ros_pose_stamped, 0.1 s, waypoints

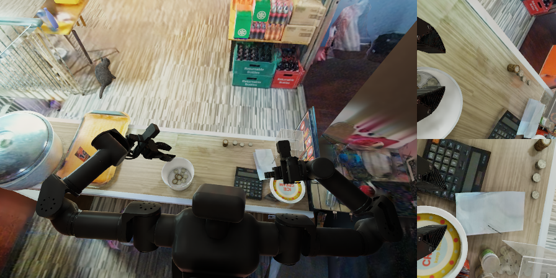R 316 -260 147, 29 5 -96, 17 -99 0, 49. L 390 243 151, 26 -62 -74, -85 -51 13, 48. Camera -113 21 1192, 50 3 -87, 8 -100 0
right_pose: {position: {x: 0.3157, y: -0.2596, z: 0.1470}, orientation: {x: -0.985, y: -0.085, z: -0.149, w: 0.014}}
right_gripper: {position: 0.0487}
left_pose: {position: {x: 0.3904, y: 0.2428, z: 0.1507}, orientation: {x: 0.824, y: -0.438, z: 0.278, w: 0.228}}
left_gripper: {position: 0.0478}

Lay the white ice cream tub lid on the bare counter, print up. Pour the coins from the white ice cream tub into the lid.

right_pose: {position: {x: 0.3003, y: -0.2650, z: 0.1391}, orientation: {x: -0.988, y: -0.086, z: -0.131, w: 0.010}}
right_gripper: {position: 0.0475}
left_pose: {position: {x: 0.3866, y: 0.2446, z: 0.1473}, orientation: {x: 0.818, y: -0.448, z: 0.274, w: 0.236}}
left_gripper: {position: 0.0472}
